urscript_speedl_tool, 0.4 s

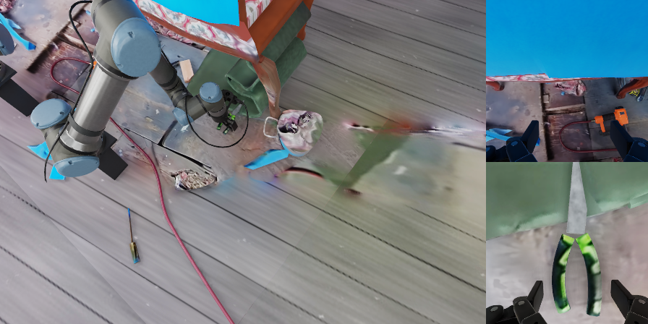R -114 1131 673, 10 98 14, 83 0 -56, 85. L -966 539 1164, 27 89 38, 82 0 -58, 88. Camera 1188, -2 92 39, 100 3 0

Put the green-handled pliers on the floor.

speedl(in_tool([-0.004, -0.002, 0.002, 0.00, 0.01, 0.00]), a=5) # right
rq_move(177) # right
speedl(in_tool([0.000, 0.000, 0.000, 0.00, 0.00, 0.00]), a=5) # left
rq_move(0) # left
